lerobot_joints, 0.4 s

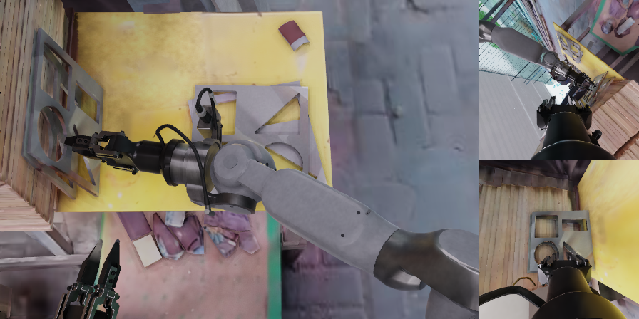R joints -16 73 -48 64 128 -22 -12, 532 224 103, 27 94 -21, -2 -22 -98, 30. L joints 115 -62 -19 -129 124 21 -8, 328 135 234, 96 -28 0, 20 67 -71, 40. Camera 134 -30 1069, 35 -2 -94, -4 -100 0
{"right_j1.pos": -16.3, "right_j2.pos": 72.8, "right_j3.pos": -48.2, "right_j4.pos": 64.0, "right_j5.pos": 128.2, "right_j6.pos": -21.8, "right_j7.pos": -12.0, "right_grip.pos": 34, "left_j1.pos": 115.4, "left_j2.pos": -62.4, "left_j3.pos": -18.6, "left_j4.pos": -129.2, "left_j5.pos": 124.4, "left_j6.pos": 21.4, "left_j7.pos": -8.5, "left_grip.pos": 45}

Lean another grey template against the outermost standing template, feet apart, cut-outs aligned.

{"right_j1.pos": -16.5, "right_j2.pos": 70.6, "right_j3.pos": -48.1, "right_j4.pos": 65.9, "right_j5.pos": 128.4, "right_j6.pos": -22.1, "right_j7.pos": -12.1, "right_grip.pos": 40, "left_j1.pos": 115.4, "left_j2.pos": -62.4, "left_j3.pos": -18.6, "left_j4.pos": -129.2, "left_j5.pos": 124.4, "left_j6.pos": 21.4, "left_j7.pos": -8.5, "left_grip.pos": 46}
